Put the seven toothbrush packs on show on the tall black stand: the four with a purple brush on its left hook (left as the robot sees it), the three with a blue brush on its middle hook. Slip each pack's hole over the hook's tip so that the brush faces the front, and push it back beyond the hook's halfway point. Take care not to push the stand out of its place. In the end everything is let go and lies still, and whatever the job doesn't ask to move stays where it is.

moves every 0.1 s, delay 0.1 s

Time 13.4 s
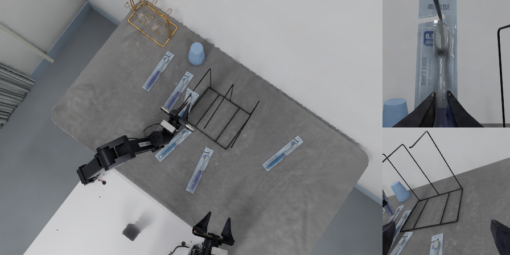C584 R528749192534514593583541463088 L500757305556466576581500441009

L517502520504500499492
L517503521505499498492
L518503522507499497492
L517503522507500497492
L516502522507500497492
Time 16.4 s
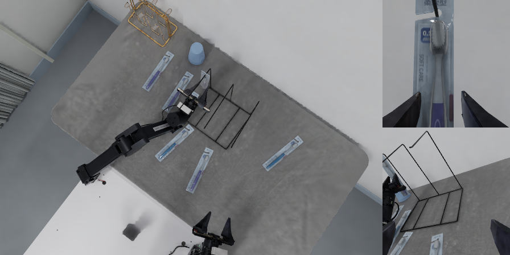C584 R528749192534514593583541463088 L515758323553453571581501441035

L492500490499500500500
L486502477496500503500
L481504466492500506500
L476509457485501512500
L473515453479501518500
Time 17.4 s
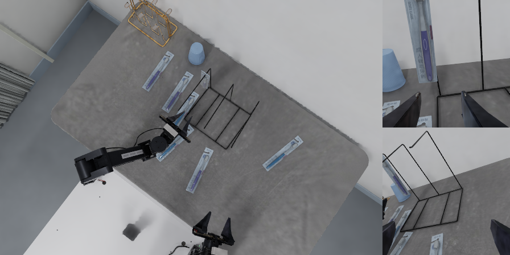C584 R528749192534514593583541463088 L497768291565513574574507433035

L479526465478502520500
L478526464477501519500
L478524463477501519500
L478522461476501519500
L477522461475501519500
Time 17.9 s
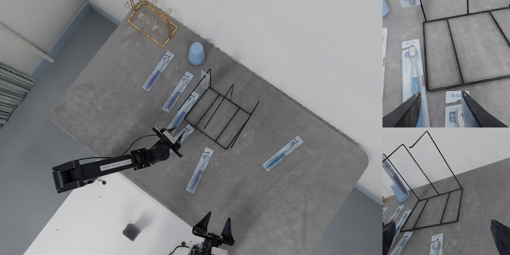C584 R528749192534514593583541463088 L486780272554562557569506428036

L479520465478500516500
L482516470481500514500
L488509480487499509500
L492505487492499506500
L497502493496499502500
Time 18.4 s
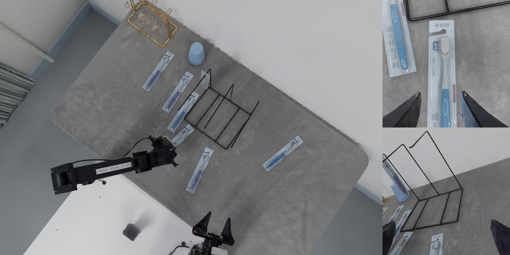C584 R528749192534514593583541463088 L479787260539585537568501426036

L500499498
L502498500
L502498501
L502498501
L502497501
L502497501
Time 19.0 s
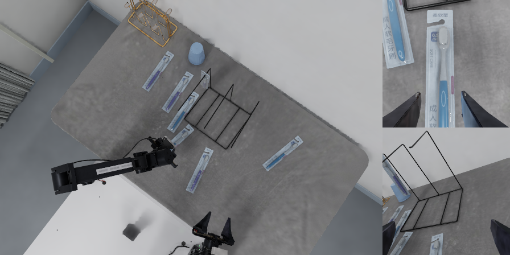C584 R528749192534514593583541463088 L478787259538585535568500426036

L501498500
hold
hold
L503505503
L505510505
L507519508
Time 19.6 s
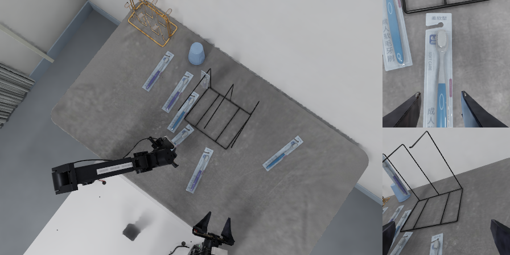C584 R528749192534514593583541463088 L480788260539585536568499427036

L508524509
L507527507
L506526505
L504522503
L503519502
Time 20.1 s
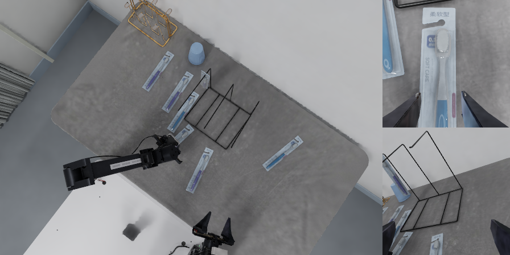C584 R528749192534514593583541463088 L483799263538585536569500427036

L502513500
L500509500
L500505500
L499504499
L499503499
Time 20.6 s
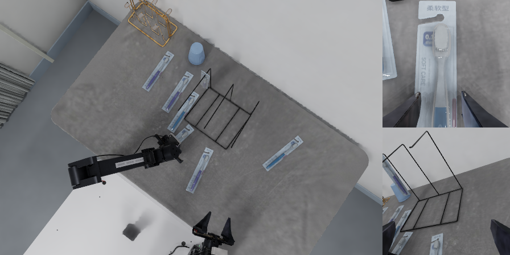C584 R528749192534514593583541463088 L483803263539585536569499427036

L499503499
L499502499
L499502499
L499502499
L499502500
L499502500
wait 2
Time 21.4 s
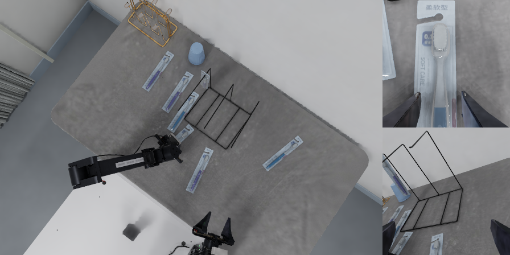C584 R528749192534514593583541463088 L483803263539585536568500427036

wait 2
L499501500500499501464
L499501500500499501464
L499501498499500501479
L498501498499500501492
L499501499500500501492
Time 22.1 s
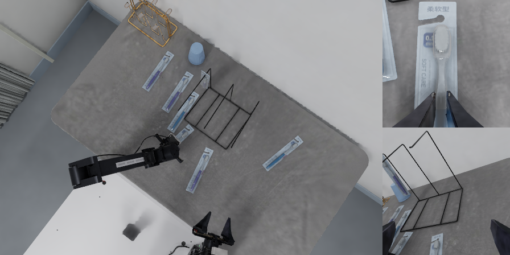C584 R528749192534514593583541463088 L484803263539584537569500427009

L500500499500500500492
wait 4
L500493499
L499485498501500499492
L504470497508500495492
L512458499515499489492
L518452501524497483492
L521450502529495478492
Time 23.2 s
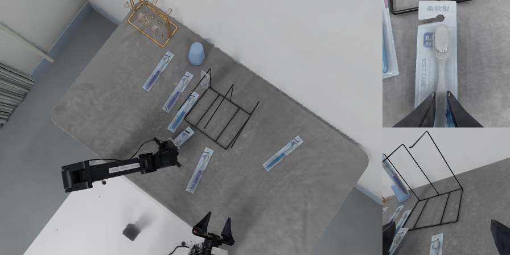C584 R528749192534514593583541463088 L485793260545576547568505427009

L524449502531495475492
L525447503531494474492
L523450503528493475492
L519454502525492477492
L516458502522492478492
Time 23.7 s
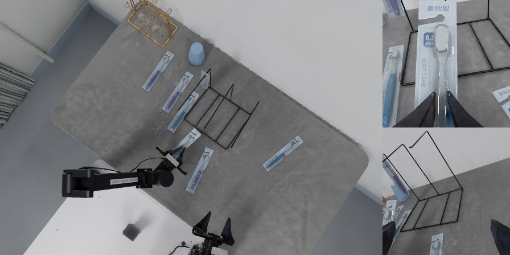C584 R528749192534514593583541463088 L494777258560535572573511433009

L513460502519493479492
L512462502516494480492
L511462501515495480492
L509467502513496483492
L507471504511497485492
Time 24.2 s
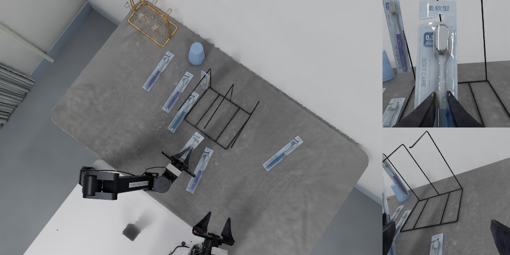C584 R528749192534514593583541463088 L502763257560494580580505440009

L506478507508497489492
L504484510505497493492
L504489510503499496492
L504492510
L504494508
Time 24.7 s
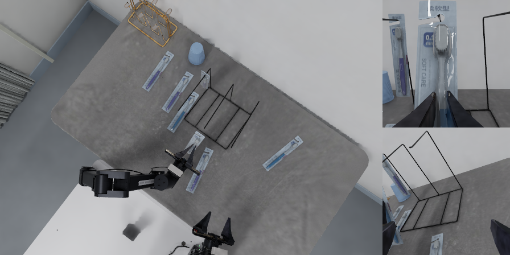C584 R528749192534514593583541463088 L505758260557483581582502443009

L503495507
L501496504
L500495503
L500495502
L500495502
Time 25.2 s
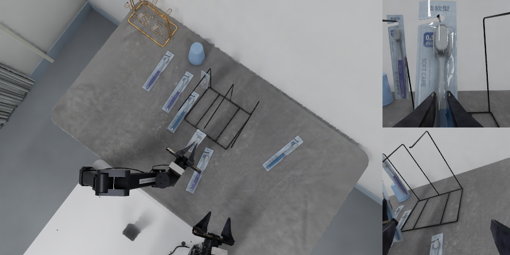C584 R528749192534514593583541463088 L506758261557483581582502443009

L499495502
L499495502
L499496502
L500497501
L500497501
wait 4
L502498503501497500492
L504496506501494501492
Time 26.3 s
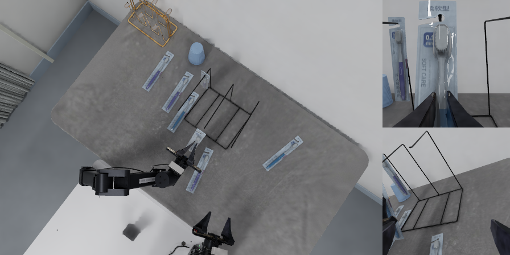C584 R528749192534514593583541463088 L507756262556481581582500443009

L504498509501495502492
L504500509500497502492
L504503508
L504504505
L504506505
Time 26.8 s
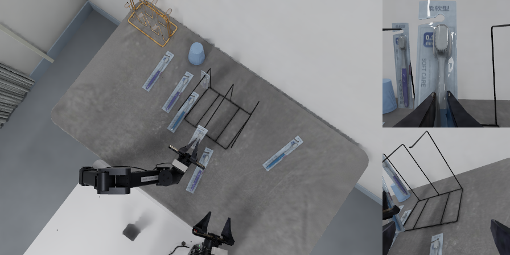C584 R528749192534514593583541463088 L508755266552481583585501447009

L504505504
L503505504
L503505504
L503505502
L502504500
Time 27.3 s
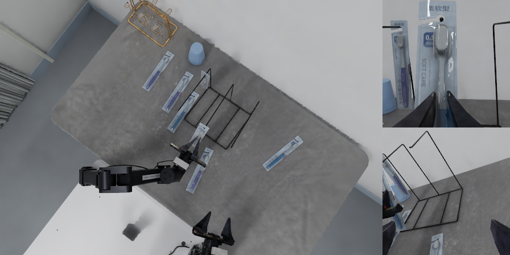C584 R528749192534514593583541463088 L509756268552481583585501447009

L501503500
L501503500
L501503499
L501503500
L501502500
L500501500
hold
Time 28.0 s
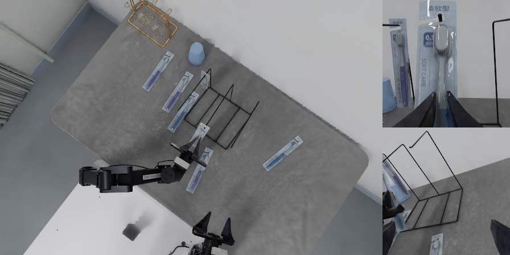C584 R528749192534514593583541463088 L510756268552482583585502447009

hold
L501502502
L503503504501499501492
L504503507
L505503508
L507502513502500499492
L510502516504500498492
